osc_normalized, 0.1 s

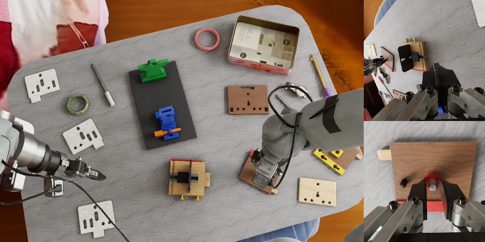R 300 -226 55, -1 0 -100, 68 73 0, 18. L 365 199 201, -24 -59 -77, 30 71 -64, 0. Camera 106 63 1254, 31 -9 -95, -26 -97 0

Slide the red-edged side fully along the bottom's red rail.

[0.009, -0.001, 0.000, 0.000, 0.000, -0.009, 1.00, 0.000, 0.000, 0.000, 0.000, 0.000, 0.000, 1.00]
